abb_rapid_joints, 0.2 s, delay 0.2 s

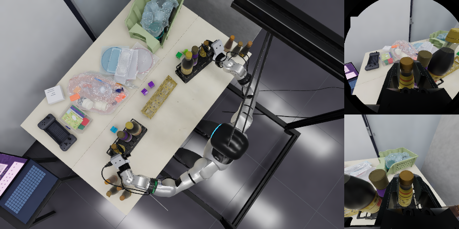R joints -21 -67 -22 -5 71 48 -17, 370 -356 240, 95 -23 -22, -24 -97 1, 26. L joints -42 74 -1 31 -51 27 -47, 397 317 244, 91 -37 -20, -38 -93 -1, 25. Camera 157 174 1410, 10 -12 -99, -78 -62 0
T_ROB_R: MoveAbsJ [-20.6,-66.7,-22.5,-4.7,70.6,47.7,-17.4], vmax, fine, tool0;
T_ROB_R: g_MoveTo 25.7;
T_ROB_L: MoveAbsJ [-42.5,74.5,-1.1,30.5,-50.7,27.4,-47.3], vmax, fine, tool0;
T_ROB_L: g_MoveTo 25.1;

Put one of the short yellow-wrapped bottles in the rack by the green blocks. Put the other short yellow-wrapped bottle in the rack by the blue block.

T_ROB_R: MoveAbsJ [-15.6,-62.0,-21.3,-5.7,65.8,41.6,-15.4], vmax, fine, tool0;
T_ROB_R: g_MoveTo 0.0;
T_ROB_L: MoveAbsJ [-36.0,70.8,-0.3,30.4,-50.8,21.2,-46.6], vmax, fine, tool0;
T_ROB_L: g_MoveTo 0.0;
